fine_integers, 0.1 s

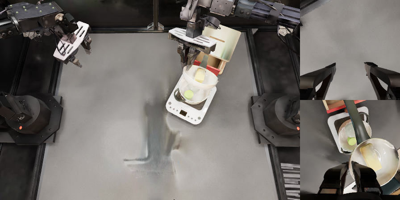R 128 -101 185, -46 2 -89, -61 -73 30, 5. L 189 260 140, 0 -1 -100, 91 -42 0, 51. Camera -202 1 766, 35 3 -94, 1 -100 -3
12776,-10063,18526,27021,-10713,-6739,499,18948,26026,14001,26369,16910,-83,5100

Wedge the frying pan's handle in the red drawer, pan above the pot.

12880,-10495,16738,26616,-10773,-6746,0,18952,26022,14005,26373,16881,-75,5142
